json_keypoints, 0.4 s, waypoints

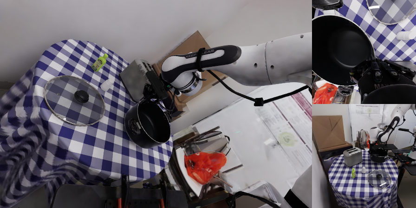R 570 13 130, 0 -1 -100, 85 52 -1, 4. Camera 69 424 512, 64 -62 -45, -14 -67 73
{"arm": {"points": [569.5, 14.5, 250.3, 559.3, 6.7, 130.3, 579.9, 19.4, 130.2]}}

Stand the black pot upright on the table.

{"arm": {"points": [541.5, 41.6, 221.7, 533.0, 36.4, 101.7, 550.2, 46.6, 101.7]}}
